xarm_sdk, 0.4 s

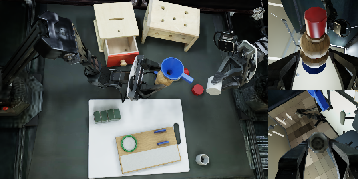R -57 -117 328, -46 85 -25, -25 -39 -88, 35. L 7 -19 218, -21 -82 54, 97 -26 -1, 52. Camera -252 200 863, 32 -18 -93, -6 -98 17
right.set_servo_cartesian([-56.6, -117.4, 328.1, -105.7, 23.2, 21.8])
right.set_gripper_position(474)
left.set_servo_cartesian([7.4, -19.0, 217.5, -1.0, 57.6, -105.8])
left.set_gripper_position(710)

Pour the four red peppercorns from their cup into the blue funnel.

right.set_servo_cartesian([-74.6, -150.6, 285.4, -104.1, 4.5, 17.4])
right.set_gripper_position(322)
left.set_servo_cartesian([7.5, -19.0, 217.4, -1.1, 57.6, -106.0])
left.set_gripper_position(541)
